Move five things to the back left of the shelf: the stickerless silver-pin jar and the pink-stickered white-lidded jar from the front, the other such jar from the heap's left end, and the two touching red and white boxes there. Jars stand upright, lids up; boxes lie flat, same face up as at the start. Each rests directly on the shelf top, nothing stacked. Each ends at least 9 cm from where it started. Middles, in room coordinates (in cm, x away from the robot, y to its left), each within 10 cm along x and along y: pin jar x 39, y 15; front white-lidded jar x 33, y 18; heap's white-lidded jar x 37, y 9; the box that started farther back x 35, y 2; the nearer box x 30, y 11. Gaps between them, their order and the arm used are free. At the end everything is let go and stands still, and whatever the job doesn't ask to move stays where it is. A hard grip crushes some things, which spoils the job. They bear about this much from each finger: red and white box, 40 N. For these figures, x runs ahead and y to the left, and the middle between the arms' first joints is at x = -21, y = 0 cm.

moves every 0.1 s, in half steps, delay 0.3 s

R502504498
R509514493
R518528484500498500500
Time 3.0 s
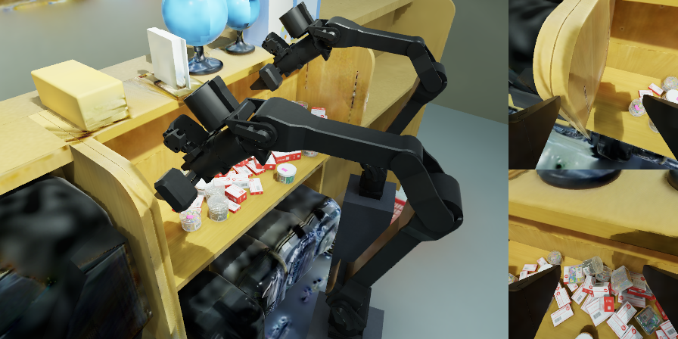C537 R503603487428563529537500593087 L463606379428564527536502593086

R525542477500494500500
R534558472500494498500
R539570467500494498500
R543582465500494500500
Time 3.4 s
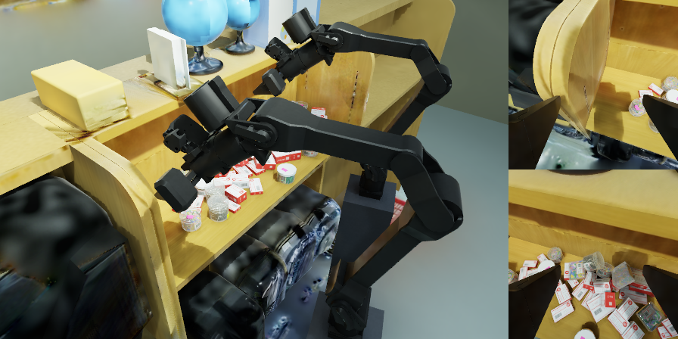C537 R505607485428563528536500593087 L463606379428564527536502593086

R545590466498492500500
R547596466498492498500
R547598466500492498500
R544598470500492500500
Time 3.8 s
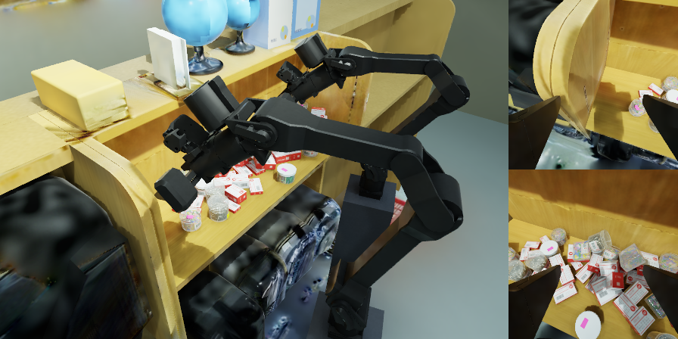C537 R513622478427564524532500595087 L463606379428564527536502593086

R540592473500494500500
R533584478500494498500
R527572481
R520552488500496500500
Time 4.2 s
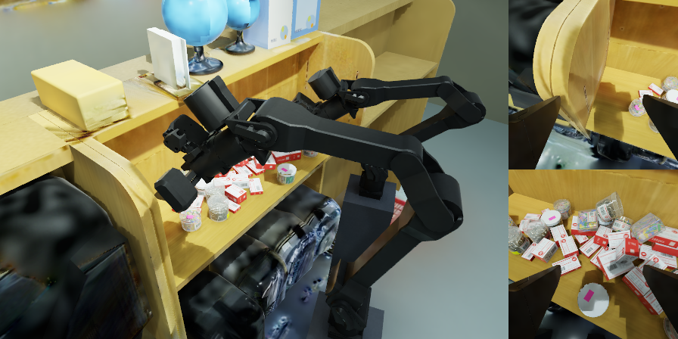C537 R523641471426565520527500596087 L463606379428564527536502593086

R513530494
R504510499
hold
hold
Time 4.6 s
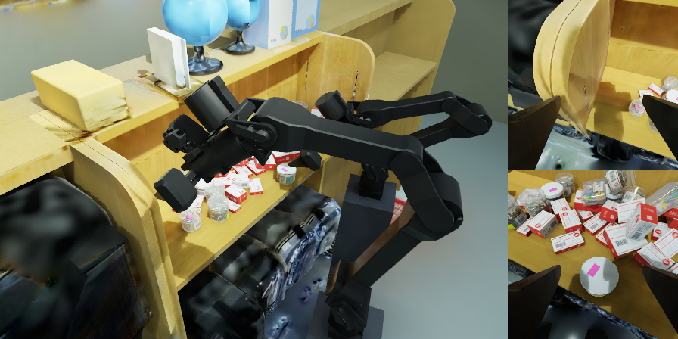C537 R528654468427566518523500597087 L463606379428564527536502593086

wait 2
R498508500500500500492 L507492495
R496516499500500500492 L515484492
R498514500 L513482494
R498514500 L513482494
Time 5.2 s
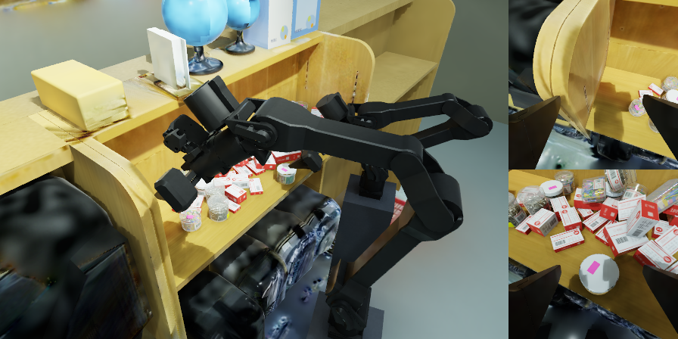C537 R529655468426565517523500597083 L463606379428564526536502593086

R496516501 L517480490
R496518501 L517480490
R494516501 L515480492
R494516501 L515480492
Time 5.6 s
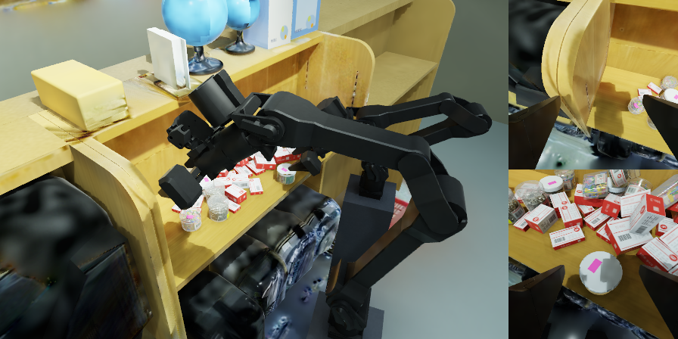C537 R528658468426565517523500597078 L466603377428564526535502593086

R496516501 L515480492
R498510502 L511488495
R498510500 L509488495
R496510499 L511488495
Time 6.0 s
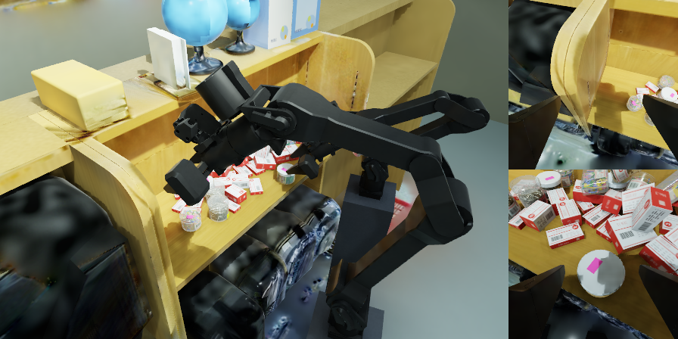C537 R527661468426565517523500597078 L469599376428564526535502594086

R496510501 L511486493
R496510501 L511486493
R498510502 L509488495
R496508501 L509488495
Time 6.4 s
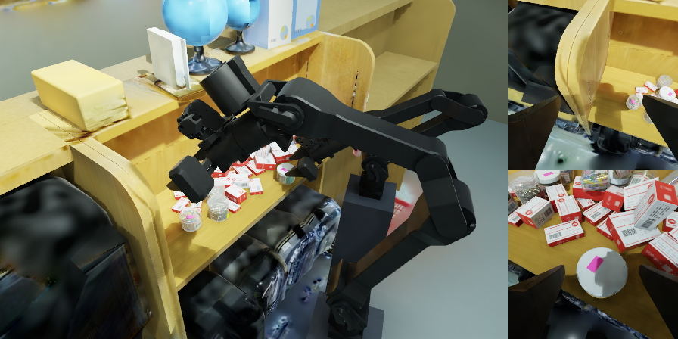C537 R526663468426565517522500597078 L471596375428564526535502594086

R498508500 L506492497
R498506500 L506490497
R498506502 L506490497
R498506502 L507490495
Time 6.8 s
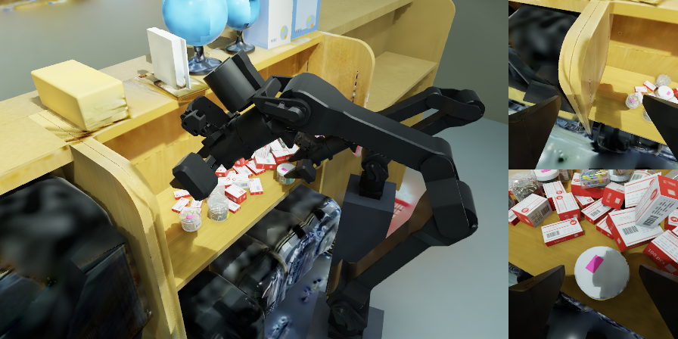C537 R526665468426565517523500597078 L472594374428564526535502594086

R498506500 L506492497
R498508500 L506492497
R498506502 L506492497
L504494499
